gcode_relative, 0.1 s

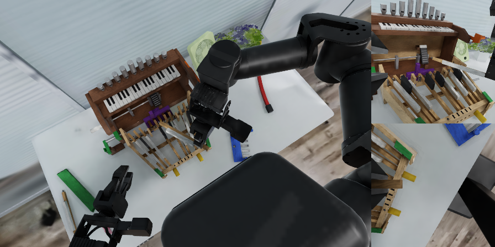R 263 -91 181, -26 24 -93, -40 85 33, 12. L 296 161 221, 65 -60 -46, -50 11 -86, 27. Camera 163 28 848, 26 -16 -95, -52 -85 0

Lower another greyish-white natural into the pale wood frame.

T1 G91 G1 X-0.9 Y13.9 Z0.9 A0.8 B0.2 C1.9 S0.0
T2 G91 G1 X-1.4 Y-9.1 Z-9.7 A1.2 B-2.3 C-3.6 S27.4
